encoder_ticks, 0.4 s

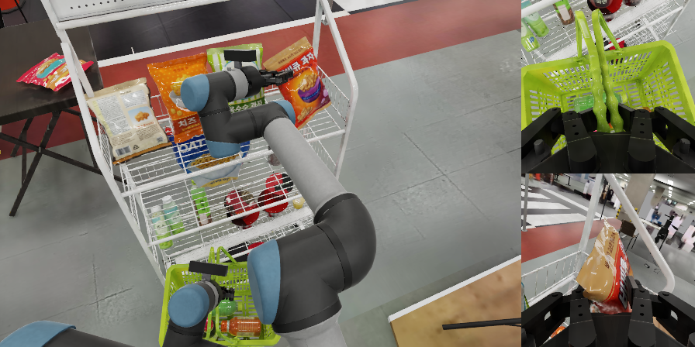R joints -179 -29 33 -146 -156 15, 907 -331 1095, 33 -91 -26, -84 -41 35, 37. L joints -217 -51 123 -189 -86 -6, 563 5 701, 41 -23 -88, -50 -86 0, 0. Camera 160 24 1656, 60 -23 -77, -37 -93 -1
9,1723,2427,389,278,2221,37,-426,1463,3442,-102,1065,1974,0

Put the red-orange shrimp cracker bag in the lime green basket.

11,1713,2426,403,276,2225,36,-426,1463,3442,-102,1065,1974,0
